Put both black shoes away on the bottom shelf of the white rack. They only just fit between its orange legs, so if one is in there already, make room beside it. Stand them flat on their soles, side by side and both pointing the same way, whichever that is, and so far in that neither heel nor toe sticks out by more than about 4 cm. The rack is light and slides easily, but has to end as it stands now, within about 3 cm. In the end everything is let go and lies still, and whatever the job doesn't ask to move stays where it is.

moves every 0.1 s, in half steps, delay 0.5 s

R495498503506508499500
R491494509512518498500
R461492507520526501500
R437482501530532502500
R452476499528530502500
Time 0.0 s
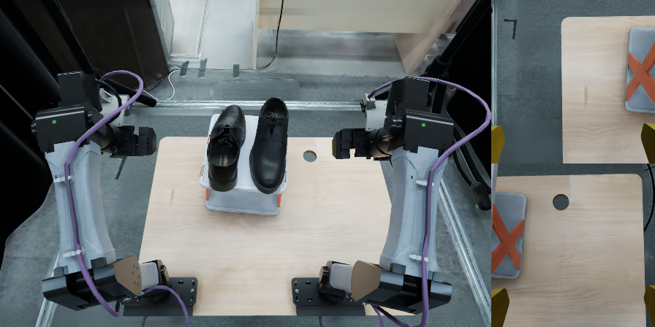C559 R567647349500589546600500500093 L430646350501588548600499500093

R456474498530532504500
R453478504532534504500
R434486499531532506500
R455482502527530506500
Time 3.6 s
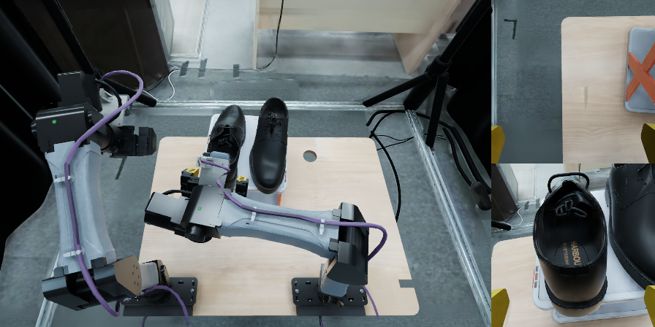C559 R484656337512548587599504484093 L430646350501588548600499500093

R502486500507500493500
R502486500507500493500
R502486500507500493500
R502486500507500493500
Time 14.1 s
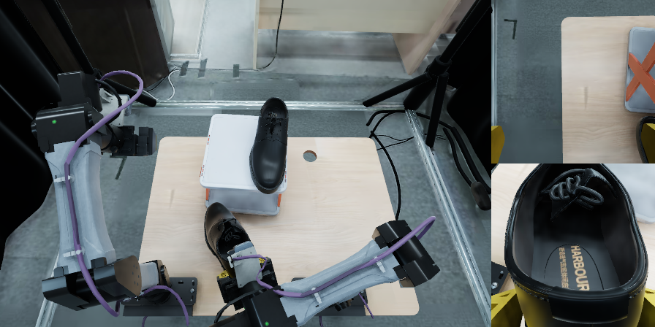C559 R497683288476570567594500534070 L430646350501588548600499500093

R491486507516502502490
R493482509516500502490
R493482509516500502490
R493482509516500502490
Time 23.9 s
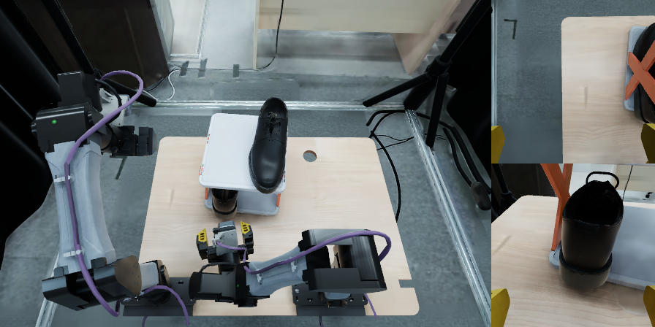C559 R484699319481529594598499520092 L430646350501588548600499500093

R496508497
R496508497
R496508497
R496506497
R498506498
R500504498
R500504498
hold
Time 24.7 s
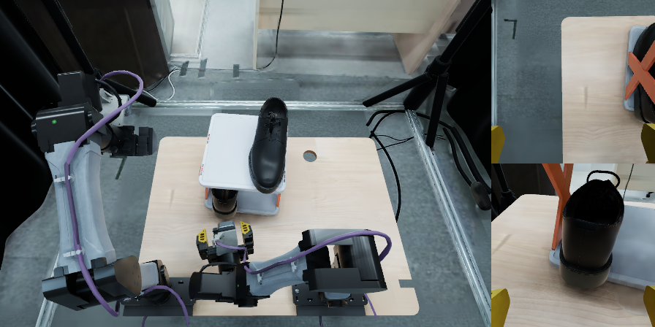C559 R484699319481530594598499520092 L430646350501588548600499500093

R500496502497496494500
R499488504496494487500
R511476512494494473500
R522468519493494461500
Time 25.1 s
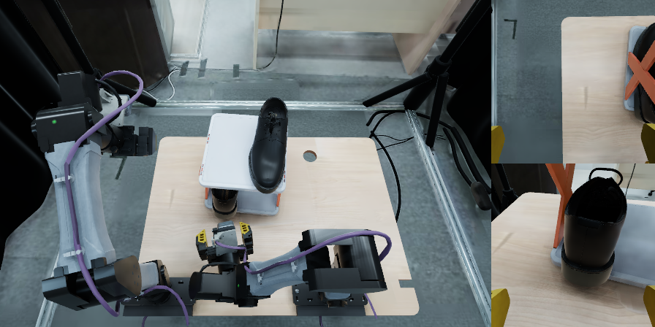C559 R484699318480530593598499521092 L430646350501588548600499500093

R526448532488498454500
R529430540482502453500
R524408548475508460500
R525400552470512468500
R530402561470508468500
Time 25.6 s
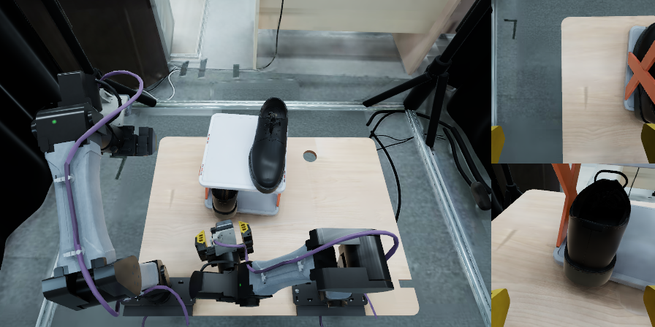C559 R484697318479533592597494524092 L430646350501588548600499500093

R538406564468504465500
R549416571469494459500
R552422576470486455500
R555442570472478454500
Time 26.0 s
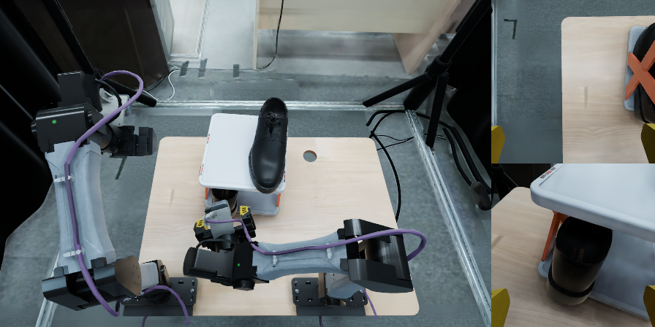C559 R485684325486542590596483523092 L430646350501588548600499500093

R552456562474474456500
R543468552477472462500
R541470552478476471500
R541468556479480479500
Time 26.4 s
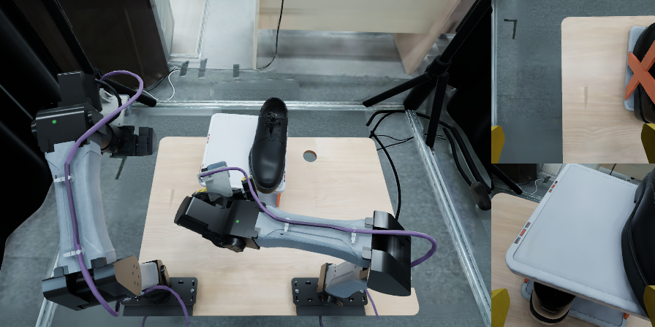C559 R488667338496554584595476520092 L430646350501588548600499500093

R540468560480484483500
R539478566479492493500
R537490568478498501500
R532498561477502507500
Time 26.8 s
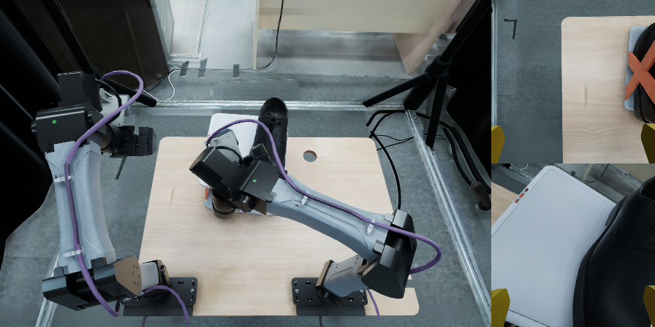C559 R497659350500563578588463530092 L430646350501588548600499500093

R530500561477512517500
R528500562478520525500
R526504562480530531500
R524510558481536536500
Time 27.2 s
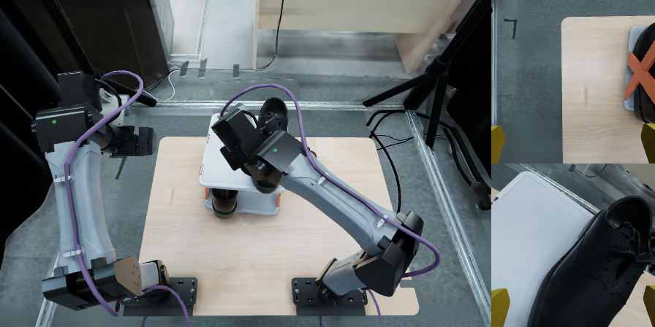C559 R505651360501567574585461534092 L430646350501588548600499500093

R521516549480540540500
R520518545482542540500
R518522545483540538500
R516526547483538536500
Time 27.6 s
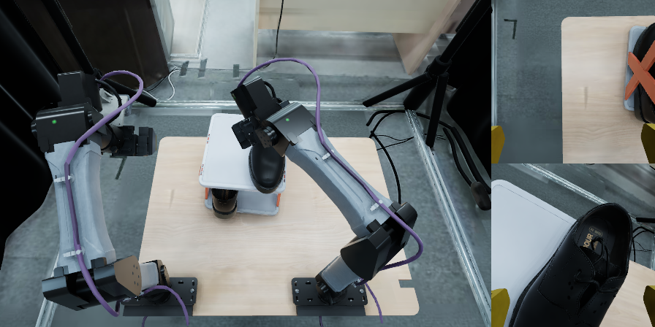C559 R512649371502573568590469530092 L430646350501588548600499500093

R508524533486528526500
R506526531487522520500
R502526529488516516500
R502522533490514515500
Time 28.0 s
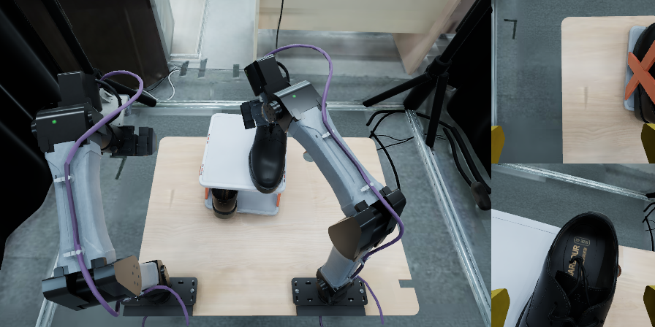C559 R517649380503577563598486513092 L430646350501588548600499500093

R506524531490512513500
R504522527491508509500
R503520525491506507500
R500518526493506505500
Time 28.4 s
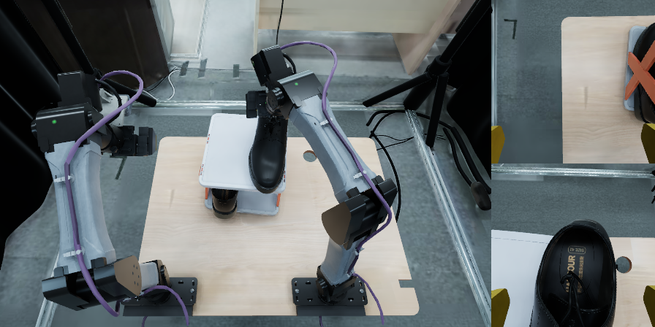C559 R519651385502580559600496501092 L430646350501588548600499500093

R501520522493504505500
R503520521495506503500
R505516521497508504500
R503514519499506504500
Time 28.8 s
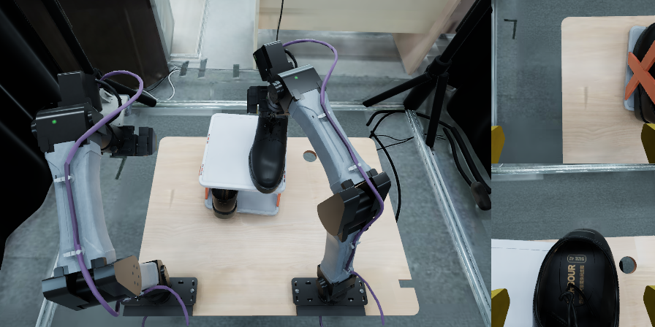C559 R519652388502582557600499498092 L430646350501588548600499500093

R503514519499506504500
R503514519499506504500
R503514519499506504500
R503514519499506504500
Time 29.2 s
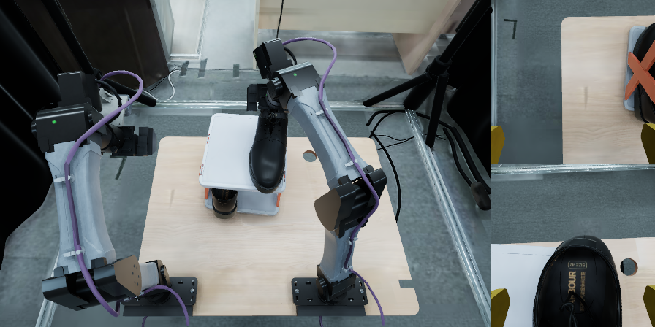C559 R519653390502582557600499497092 L430646350501588548600499500093

R502514516499506504500
R498510514
R495502509
R495498505
R495496505
R495496505
R495496505
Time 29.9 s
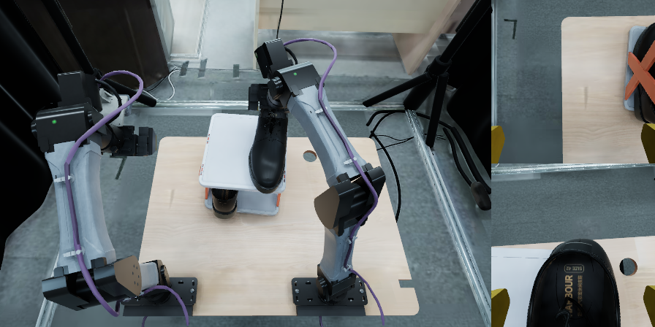C559 R520655391503583556600499495092 L430646350501588548600499500093

R495496505
R495496505
R495496505
R495496505
R495496505
R495496505
R497494504
R498494502
R498496500
hold
